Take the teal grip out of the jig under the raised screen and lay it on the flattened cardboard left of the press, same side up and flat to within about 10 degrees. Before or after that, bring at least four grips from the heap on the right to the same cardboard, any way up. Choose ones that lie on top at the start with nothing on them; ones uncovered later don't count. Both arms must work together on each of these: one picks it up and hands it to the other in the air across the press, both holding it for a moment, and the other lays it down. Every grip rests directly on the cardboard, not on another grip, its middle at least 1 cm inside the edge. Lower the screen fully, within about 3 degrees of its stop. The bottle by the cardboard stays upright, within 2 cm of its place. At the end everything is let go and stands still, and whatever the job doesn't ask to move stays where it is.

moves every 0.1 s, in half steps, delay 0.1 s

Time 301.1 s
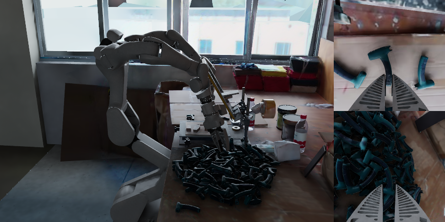C520 R571678597535590474560457433031e482566583 L570704783498599514400498501016e511562786 E500533

R499512486498502500500e502496502 L501514510
R499512486e502496502 L501514508
R505506491 L503512508502500500490
R505504491 L502510504
R501504494 L502506502
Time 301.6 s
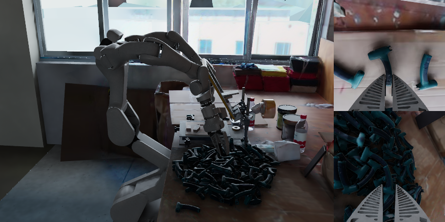C520 R571681594535590473559456432031e483567583 L570707785498599516400498500016e512564785 E500533

R498504496
R500502496 L504502502
R500502496
R500502496
R498502496
hold
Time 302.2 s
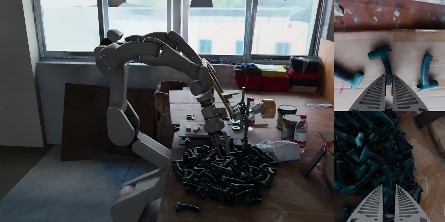C520 R571681594535590473559456432031e482567583 L570708785498599517400498500016e512564784 E500533

hold
hold
hold
R511526491502498500500 L500500500502500500519
R520554482502496500500 L500498500502500500519
R511546485 L498500500500500500516
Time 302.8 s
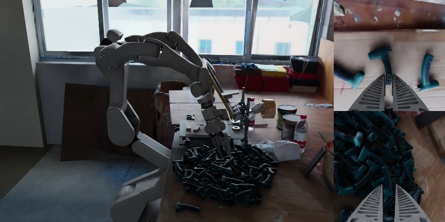C520 R573684592536590474560456433031e483568583 L571708785498599517400498501025e512564784 E500533

R505534493
R510528495
R508526495 L500498500
R504520498
R502512498
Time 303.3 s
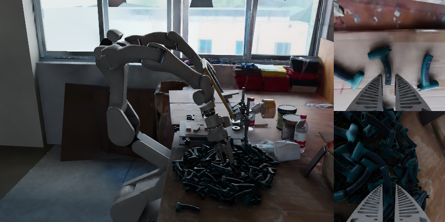C520 R576692590536590474560457433031e484572584 L571708785498599517400498501033e512564784 E500533

R500506500
R498504500500500500493
R498504500500500500493e496508496
R498504500500500500486
R496502500500500500487
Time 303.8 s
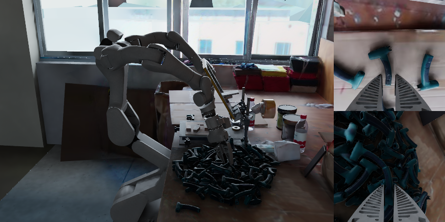C520 R576693590536590474560457433021e484573584 L571707785498599517400498501033e512564784 E500533

R498480500500500500489 L500470500
R498460500500500500490 L500440500
R504420500500500500493 L504404500
R504394500500500500493 L506384499
R506424499 L510422499
